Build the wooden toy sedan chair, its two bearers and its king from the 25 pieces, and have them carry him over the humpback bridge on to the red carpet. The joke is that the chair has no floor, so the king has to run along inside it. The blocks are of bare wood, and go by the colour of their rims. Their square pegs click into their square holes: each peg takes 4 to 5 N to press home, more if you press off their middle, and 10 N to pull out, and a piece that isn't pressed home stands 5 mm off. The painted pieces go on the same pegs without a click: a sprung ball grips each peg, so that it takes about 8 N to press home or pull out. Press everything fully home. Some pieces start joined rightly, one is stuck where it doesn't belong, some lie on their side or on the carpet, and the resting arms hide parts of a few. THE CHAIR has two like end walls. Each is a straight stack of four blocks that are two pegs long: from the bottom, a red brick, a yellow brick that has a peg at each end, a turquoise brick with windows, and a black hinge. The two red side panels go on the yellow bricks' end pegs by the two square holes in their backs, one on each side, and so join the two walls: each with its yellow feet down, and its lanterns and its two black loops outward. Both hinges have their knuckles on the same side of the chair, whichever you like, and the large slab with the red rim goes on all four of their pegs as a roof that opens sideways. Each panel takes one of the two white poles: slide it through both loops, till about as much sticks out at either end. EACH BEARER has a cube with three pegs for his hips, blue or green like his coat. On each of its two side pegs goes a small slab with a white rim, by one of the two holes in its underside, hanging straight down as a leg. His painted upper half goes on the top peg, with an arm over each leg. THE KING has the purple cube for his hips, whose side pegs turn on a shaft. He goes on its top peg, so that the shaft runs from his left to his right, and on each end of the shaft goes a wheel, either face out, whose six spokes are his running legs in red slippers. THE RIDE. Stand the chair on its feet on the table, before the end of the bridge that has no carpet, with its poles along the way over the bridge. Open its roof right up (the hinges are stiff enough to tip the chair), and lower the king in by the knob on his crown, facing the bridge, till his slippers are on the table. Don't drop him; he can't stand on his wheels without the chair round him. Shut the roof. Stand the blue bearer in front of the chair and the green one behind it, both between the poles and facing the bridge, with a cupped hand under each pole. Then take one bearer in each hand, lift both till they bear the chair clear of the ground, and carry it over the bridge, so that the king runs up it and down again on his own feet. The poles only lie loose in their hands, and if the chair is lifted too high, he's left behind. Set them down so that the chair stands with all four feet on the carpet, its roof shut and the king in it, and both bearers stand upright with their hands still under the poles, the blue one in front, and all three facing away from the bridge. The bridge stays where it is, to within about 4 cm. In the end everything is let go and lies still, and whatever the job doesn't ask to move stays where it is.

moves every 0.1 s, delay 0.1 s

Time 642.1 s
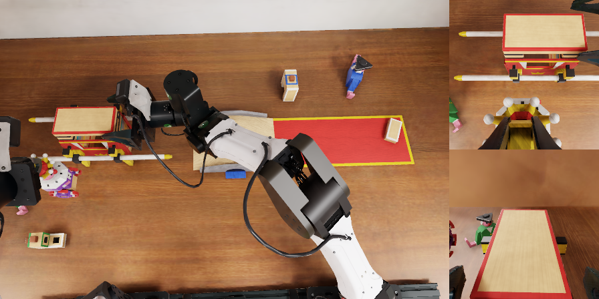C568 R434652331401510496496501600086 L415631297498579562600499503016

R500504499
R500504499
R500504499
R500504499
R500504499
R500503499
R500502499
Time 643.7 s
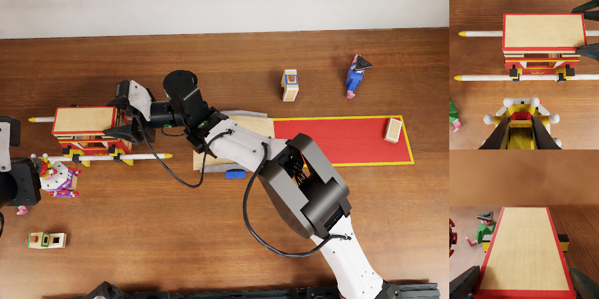C568 R434653331401511496496502600063 L415631297498579562600499503016

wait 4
R500502502492500499490
R500503503484500498490
R500501505478500498490
R501501506474500498490
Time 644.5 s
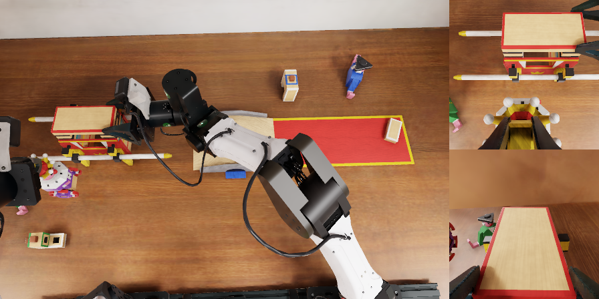C568 R434653331401511495496508600063 L415631297498579562600499503016

R503501507472500499490
R504502507471500499490
R504502506471499499490
R503502506471498498490
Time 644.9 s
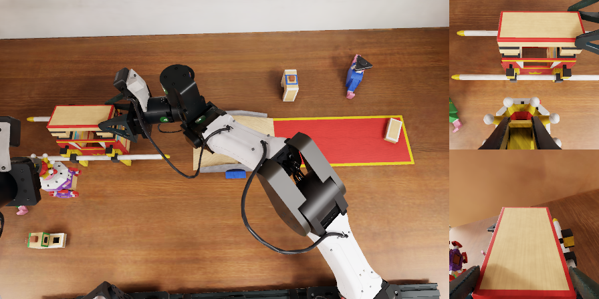C568 R433652332401510494497531595063 L415631297498579562600499503016

R503502506471498498490
R504502506471499498490
R504503506471499499490
R504503507470498499490
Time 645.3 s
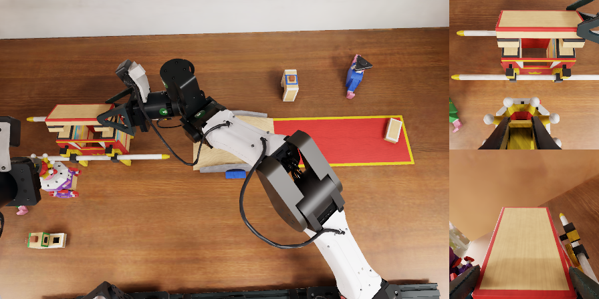C568 R433652334401509491497554584063 L415631297498579562600499503016

R504501505478498499490
R504499502486498500490
R504499501493498500490
R504500501496498500490
